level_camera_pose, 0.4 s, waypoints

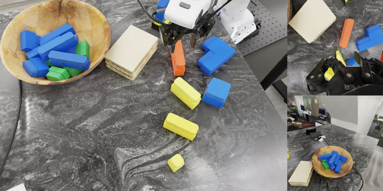R 109 532 426, 0 100 5, 96 -1 28, 57. Camera 685, 0 89 45, 100 0 0
R527633357500600505596499528057

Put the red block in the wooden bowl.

R528652371500600499600500508058
